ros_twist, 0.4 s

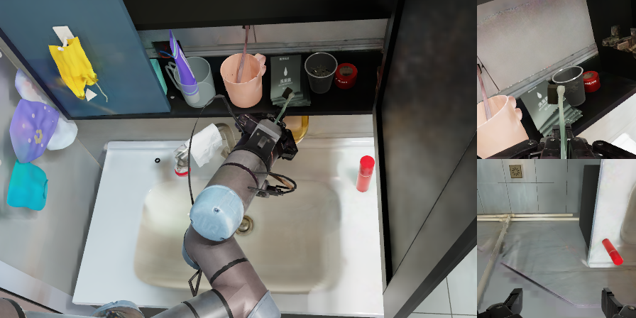R 371 -367 427, 50 0 -87, 2 100 1, 88. L 519 55 395, 86 -27 -43, -43 -84 -34, 7. Camera -1 -8 1181, 47 15 -87, 7 -99 -13

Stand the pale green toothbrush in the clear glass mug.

right_twist: {linear: {x: 0.000, y: 0.000, z: 0.000}, angular: {x: 0.00, y: 0.00, z: 0.00}}
right_gripper: {position: 0.088}
left_twist: {linear: {x: 0.031, y: 0.165, z: 0.215}, angular: {x: -0.55, y: -0.38, z: 0.48}}
left_gripper: {position: 0.000}
